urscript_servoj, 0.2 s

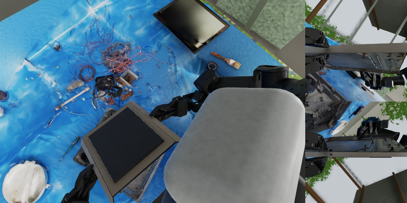R joints -16 -44 56 -70 42 -64 -34, 297 -45 197, 29 94 18, 55 -32 77, 11. L joints -28 67 -77 -63 -54 -70 73, 286 265 211, 42 -90 11, -51 -33 -80, 11. Camera 161 67 931, 24 -20 -95, -64 -77 0
servoj([-0.2838, -0.7640, 0.9722, -1.2234, 0.7363, -1.1093, -0.5949]) # right
rq_move(224) # right
servoj([-0.4865, 1.1695, -1.3434, -1.1038, -0.9424, -1.2143, 1.2658]) # left
rq_move(224) # left

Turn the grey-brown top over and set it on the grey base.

servoj([-0.3401, -0.7037, 0.9589, -1.1578, 0.9281, -1.1287, -0.7244]) # right
rq_move(255) # right
servoj([-0.4861, 1.1621, -1.3320, -1.0996, -1.0425, -1.1383, 1.3282]) # left
rq_move(188) # left
